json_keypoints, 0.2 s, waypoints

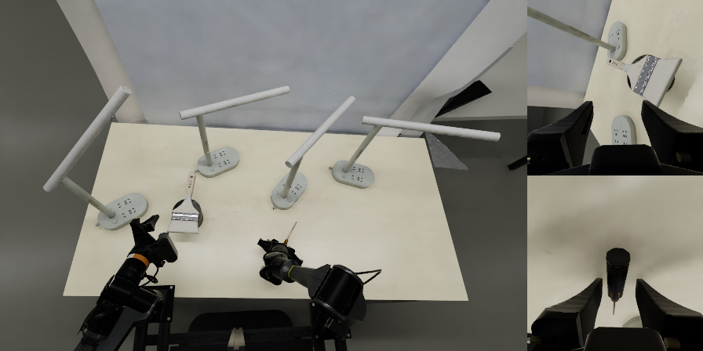R 216 -123 17, 42 -19 -89, 40 92 -1, 39. L 200 265 220, 83 -9 -55, -54 -37 -76, 59. Camera 0 9 1066, 43 -4 -90, 8 -99 8
{"right": {"points": [165.4, -99.6, 123.5, 204.1, -149.7, 17.5, 227.6, -96.0, 16.9]}, "left": {"points": [99.9, 276.1, 286.1, 178.0, 250.9, 190.0, 221.0, 279.9, 250.1]}}

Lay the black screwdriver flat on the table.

{"right": {"points": [165.6, -102.7, 123.0, 210.7, -134.9, 16.1, 219.0, -116.7, 16.0]}, "left": {"points": [99.8, 276.1, 285.9, 177.9, 250.8, 189.6, 221.1, 280.0, 250.0]}}
